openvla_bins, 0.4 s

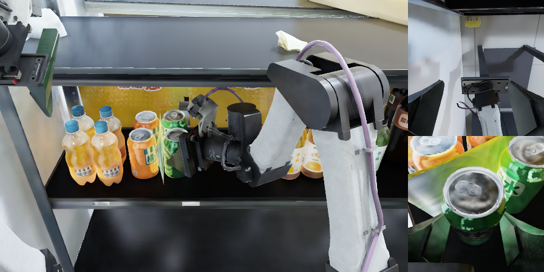R -56 39 811, -84 -15 52, 52 -48 70, 65. L -274 -44 506, 2 47 88, 100 1 -3, 87. Camera 566, 0 -81 -58

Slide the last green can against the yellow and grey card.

128 128 129 128 127 128 152 128 128 128 128 128 128 255
